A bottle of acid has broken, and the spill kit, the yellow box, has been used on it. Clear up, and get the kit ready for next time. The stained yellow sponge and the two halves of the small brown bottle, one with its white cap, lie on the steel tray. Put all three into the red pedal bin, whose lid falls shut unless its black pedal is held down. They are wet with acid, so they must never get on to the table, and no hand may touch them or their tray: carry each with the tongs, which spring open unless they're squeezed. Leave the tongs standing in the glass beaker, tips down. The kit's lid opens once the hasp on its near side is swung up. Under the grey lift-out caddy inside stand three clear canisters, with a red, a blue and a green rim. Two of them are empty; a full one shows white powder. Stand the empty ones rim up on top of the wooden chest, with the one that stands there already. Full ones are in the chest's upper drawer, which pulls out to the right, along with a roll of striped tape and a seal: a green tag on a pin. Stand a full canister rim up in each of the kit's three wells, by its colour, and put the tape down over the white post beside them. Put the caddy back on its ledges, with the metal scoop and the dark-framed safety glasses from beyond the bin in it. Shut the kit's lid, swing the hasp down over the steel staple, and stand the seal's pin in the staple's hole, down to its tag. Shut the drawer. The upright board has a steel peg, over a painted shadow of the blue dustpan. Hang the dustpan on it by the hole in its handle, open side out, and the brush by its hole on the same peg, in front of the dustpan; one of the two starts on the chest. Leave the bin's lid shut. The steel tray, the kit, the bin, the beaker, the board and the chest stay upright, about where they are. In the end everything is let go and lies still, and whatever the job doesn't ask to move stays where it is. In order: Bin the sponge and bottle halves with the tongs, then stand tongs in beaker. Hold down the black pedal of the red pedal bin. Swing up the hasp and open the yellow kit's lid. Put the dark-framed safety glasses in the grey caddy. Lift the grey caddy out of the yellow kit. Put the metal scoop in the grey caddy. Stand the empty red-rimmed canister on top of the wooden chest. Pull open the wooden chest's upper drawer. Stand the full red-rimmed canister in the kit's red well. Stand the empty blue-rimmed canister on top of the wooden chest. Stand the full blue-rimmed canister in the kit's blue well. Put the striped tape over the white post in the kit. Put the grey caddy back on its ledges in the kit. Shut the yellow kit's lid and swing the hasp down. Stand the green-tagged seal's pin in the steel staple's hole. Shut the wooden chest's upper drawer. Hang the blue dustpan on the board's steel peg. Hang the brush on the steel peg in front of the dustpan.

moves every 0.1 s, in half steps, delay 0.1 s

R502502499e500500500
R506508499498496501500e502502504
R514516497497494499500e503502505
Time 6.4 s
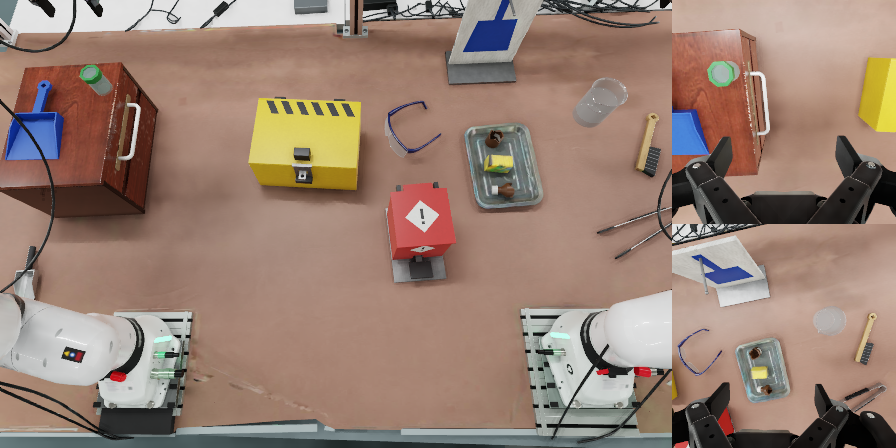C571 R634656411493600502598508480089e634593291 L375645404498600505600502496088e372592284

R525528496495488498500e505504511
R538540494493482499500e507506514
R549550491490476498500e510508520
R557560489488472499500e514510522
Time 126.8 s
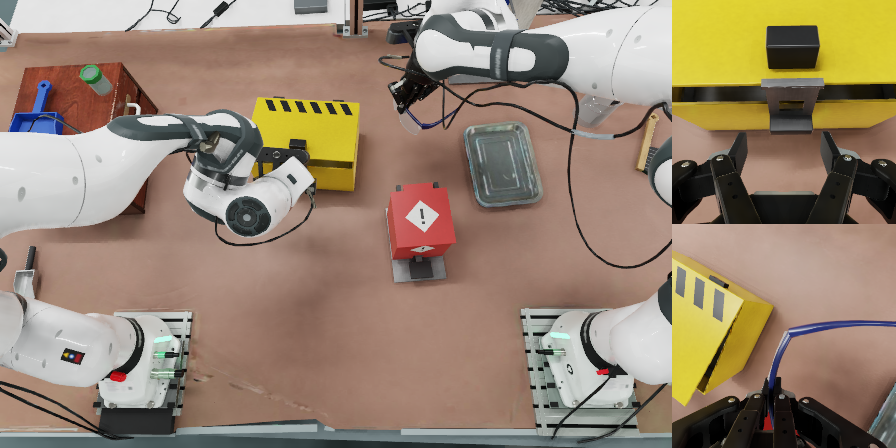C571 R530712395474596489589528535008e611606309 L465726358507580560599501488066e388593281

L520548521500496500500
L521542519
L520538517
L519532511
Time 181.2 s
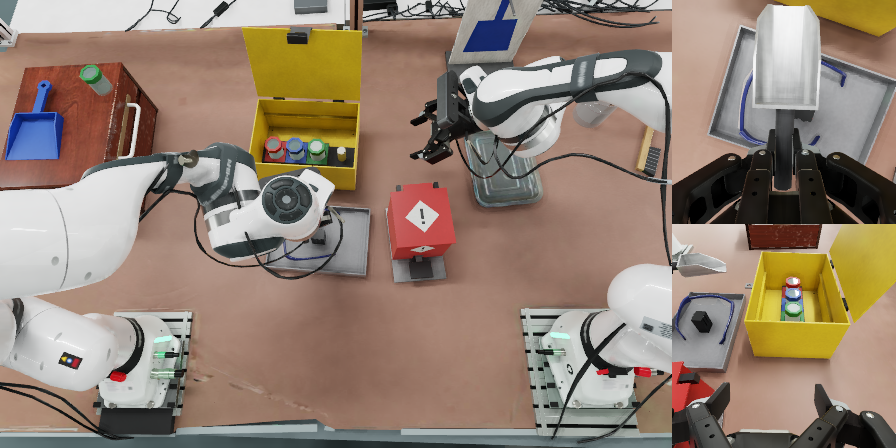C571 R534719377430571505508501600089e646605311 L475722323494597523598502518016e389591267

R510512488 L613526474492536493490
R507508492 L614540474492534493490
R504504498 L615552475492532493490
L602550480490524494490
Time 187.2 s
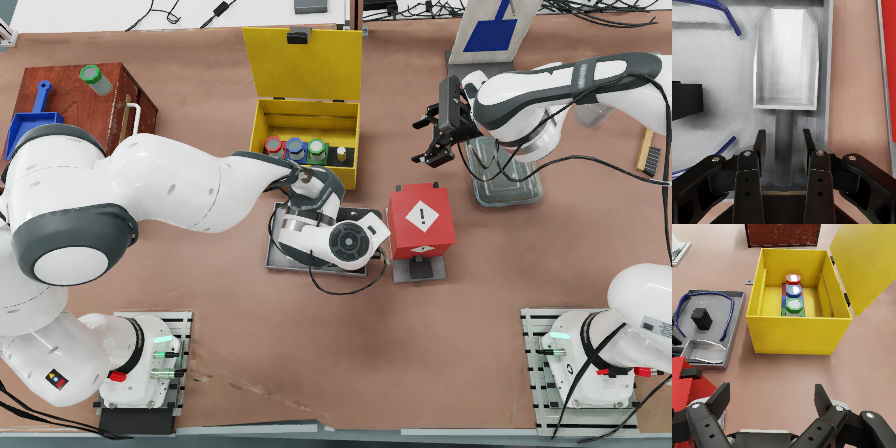C571 R535720376430571505508501600089e647605311 L500757317501598521600501491035e414612298

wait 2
L500476500
L500450500
L496408506498506501500
L490374516499512503500
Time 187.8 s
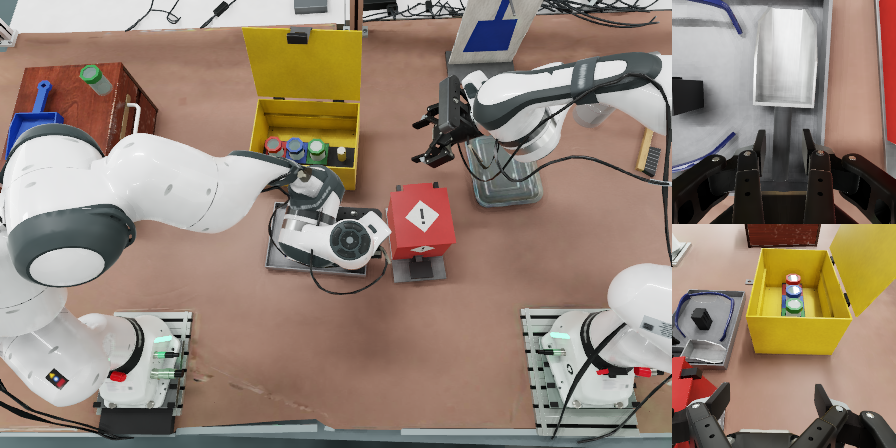C571 R535720376430571505508501600089e647605311 L501753316501598520600500493035e411609296

L476366541497526504540
L464374563494536505540
L457392578489546505538
L456408585488550506524
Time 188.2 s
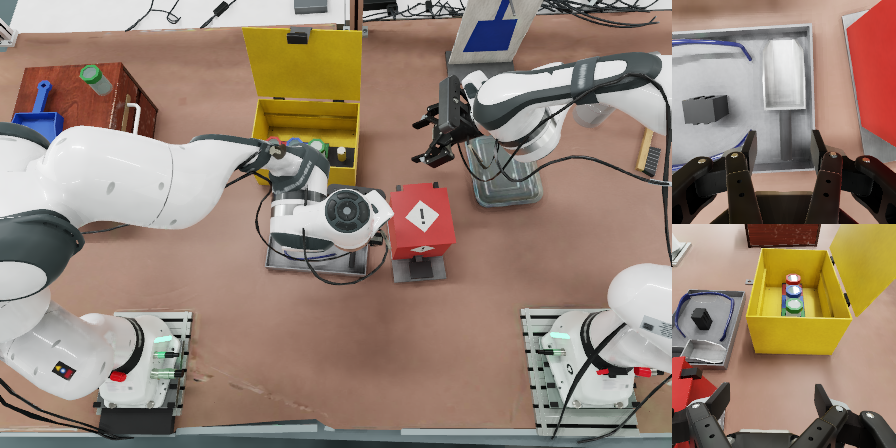C571 R535720376430571505508501600089e647605311 L499733323502599516598502479064e402602292

L458420586485552505510
L465424585485554505500
L470426582487554505500
L473426583488554504500
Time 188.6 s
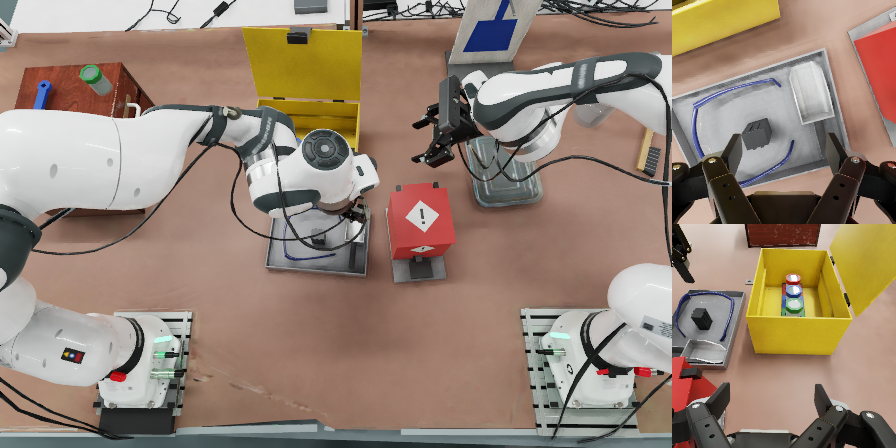C571 R535720376430571505508501600089e647605311 L490723336501600508589503455074e394598291

L469434581488554504500
L465440578490554503500
L478456558493540499500e488498504
L473464558495540498500
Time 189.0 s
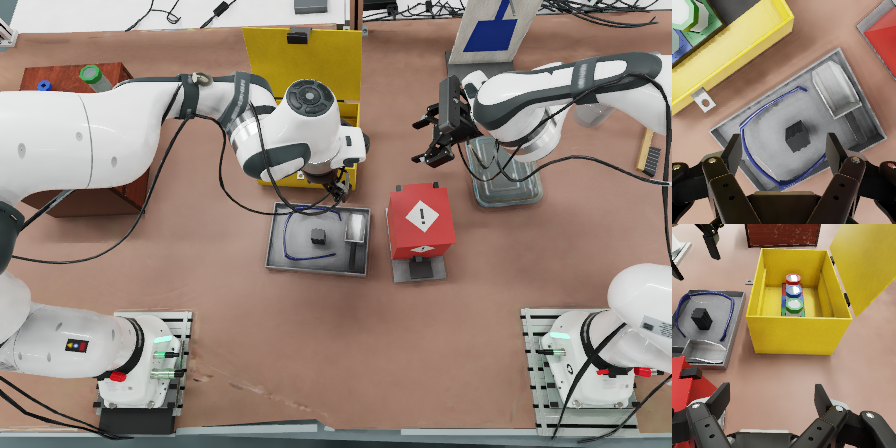C571 R535720376430571505508501600089e647605311 L483715347500600503575502434074e390597292

L464468561496546500500
L470472551497536499500
L458476559497538499500
L451482563499542498500
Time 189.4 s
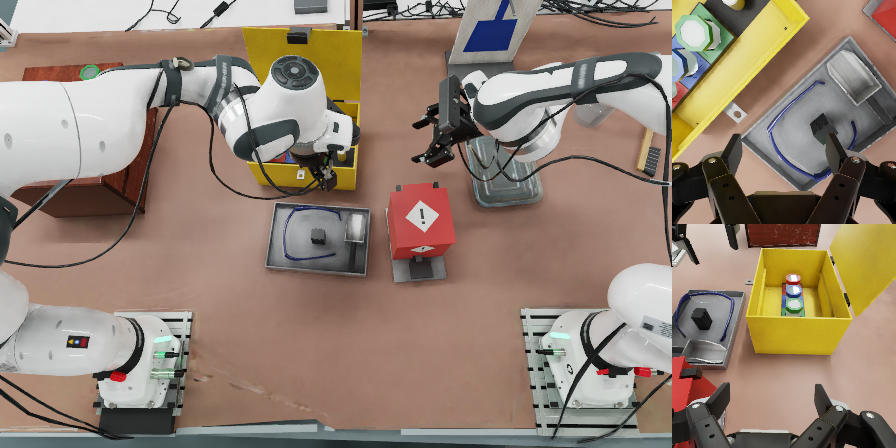C571 R535720376430571505508501600089e647605311 L477714353499600501562501421074e388597292

L459484552499536498500
L452486556499538498500
L444488557499542498500
L455488548499536498500
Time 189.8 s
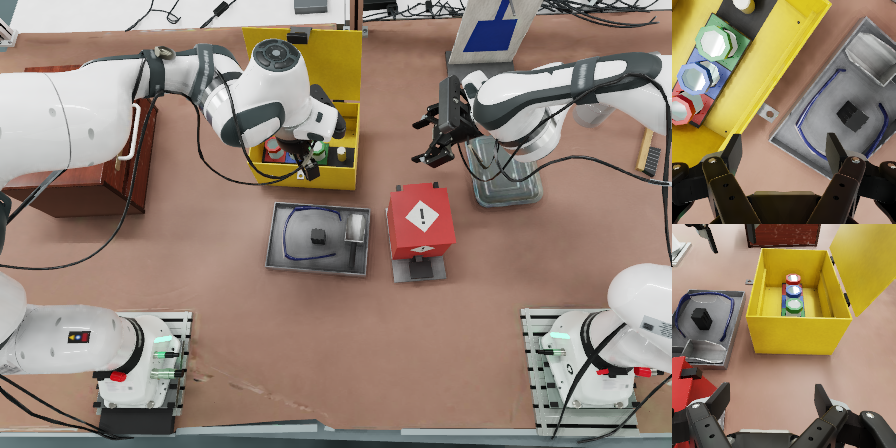C571 R535720376430571505508501600089e647605311 L471713360500600500548500412074e385597293

L447490551501538497500
L442492554501544497500
L453492544501536497500
L447492551501538497500
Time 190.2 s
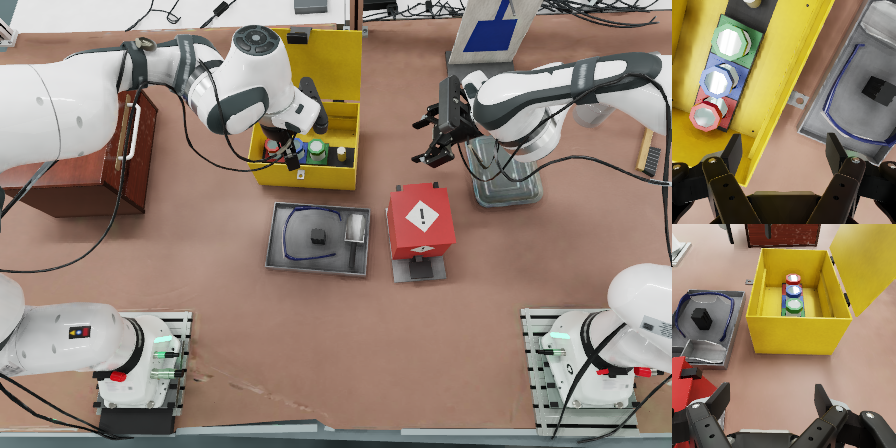C571 R535720376430571505508501600089e647605311 L462713367500600499530500405074e383597294

L441492557503542496500
L455492548504536498500
L452494551504536498500
L451496554504538498500
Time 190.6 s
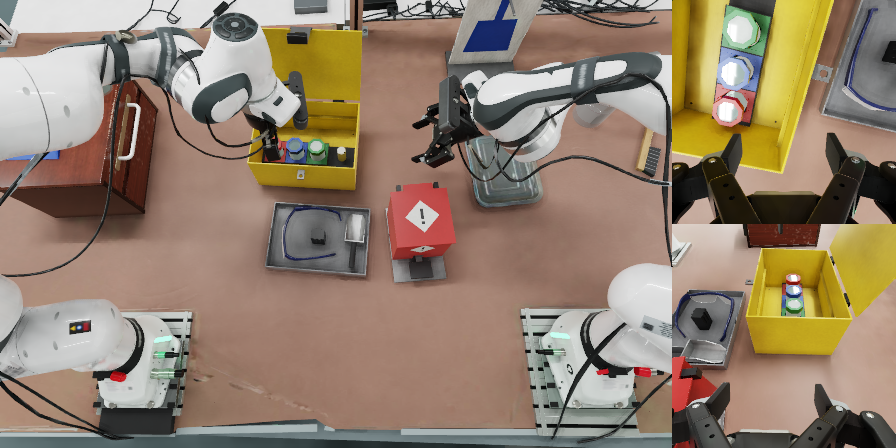C571 R535720376430571505508501600089e647605311 L454714373500600499513499401074e380597295

L455508557504538498500
L456520560504534498500
L472522550505526497500
L489534546505518497500
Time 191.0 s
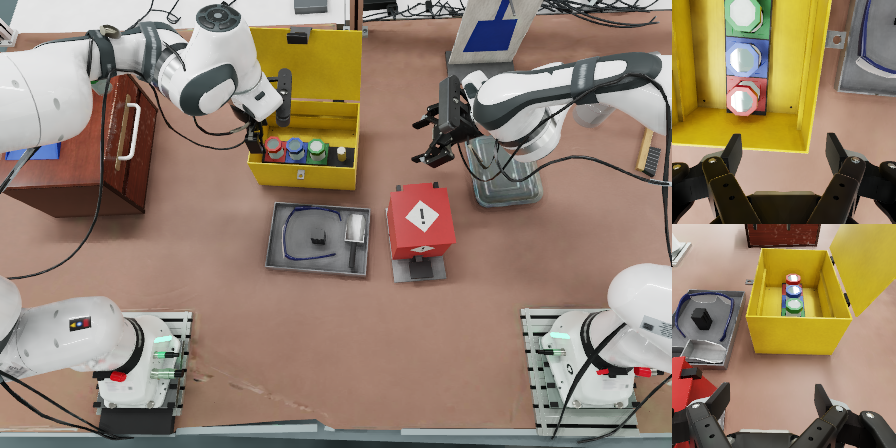C571 R535720376430571505508501600089e647605311 L446714378499600498498498400074e378597296

L503542541504514496500
L508540538503512496500
L512542537502510495500
L512538537502508495500
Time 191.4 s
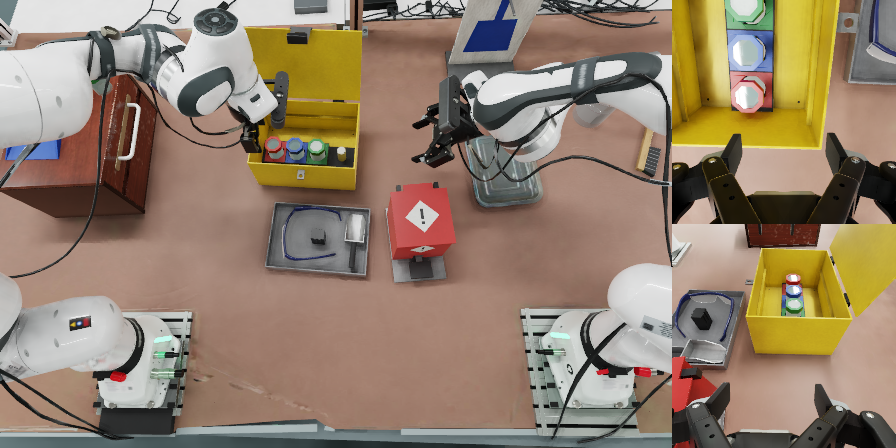C571 R535720376430571505508501600089e647605311 L444719380499600499494499400074e377598299

L514534538503506496500
L516530537503506496500
L519528537504506496500
L519522537504506496500
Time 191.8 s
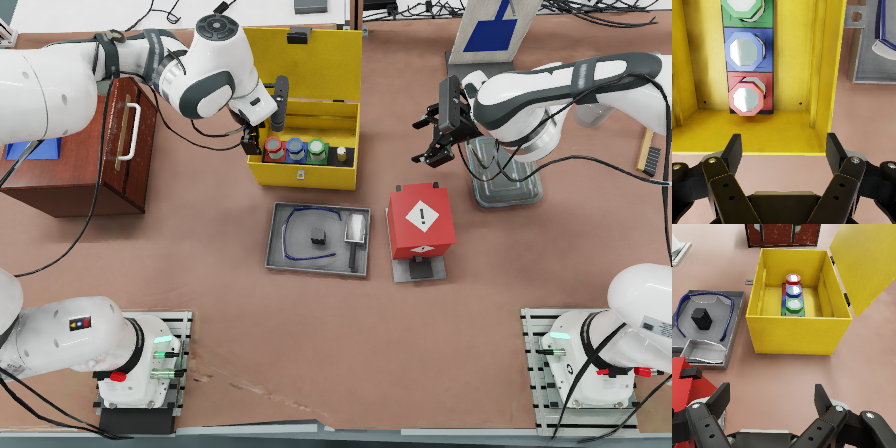C571 R535720376430571505508501600089e647605311 L443722381499600498493498400074e376600301

L519522537504504496500
L517522538503504496500
L516518537
L518516536e508520529
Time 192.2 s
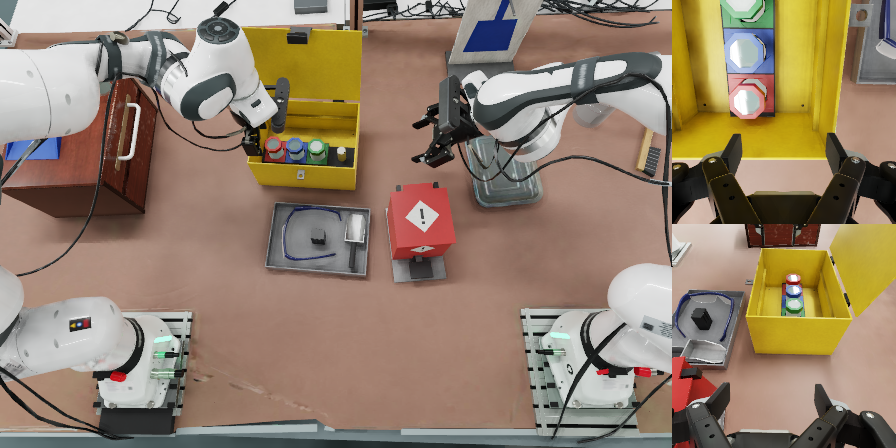C571 R535720376430571505508501600089e647605311 L443724381499600498492498400074e377600302

L518512536505502497500e506518526
L520510535505504497500
L521506532504504496500
L518506531
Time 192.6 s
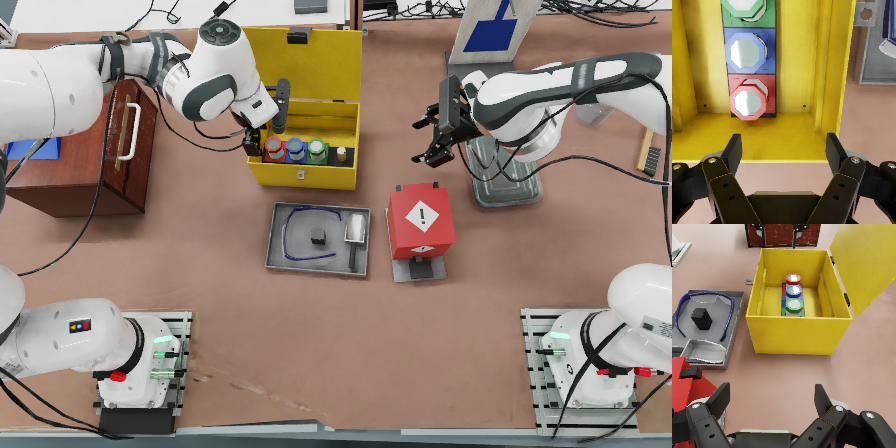C571 R535720376430571505508501600089e647605311 L444725382499600499492499400074e377601304

L514508529
L510510520
L508508512
L504504504
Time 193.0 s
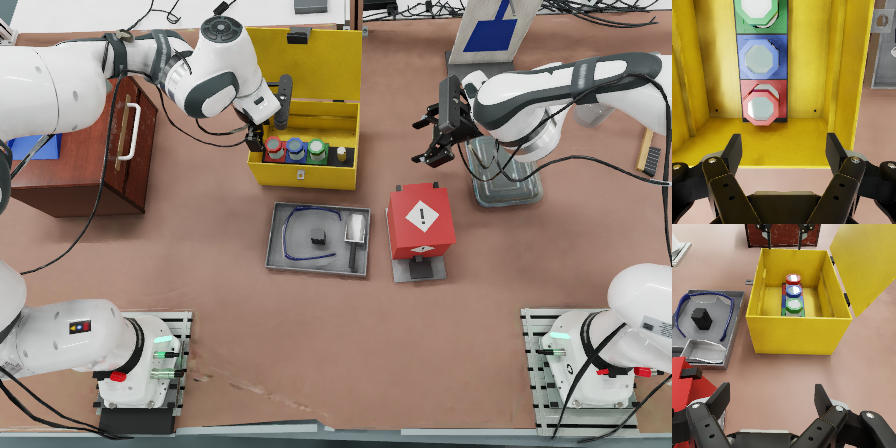C571 R535720376430571505508501600089e647605311 L445726386501600500491500400074e377602306

hold
L499494498
L496494497
L496494497
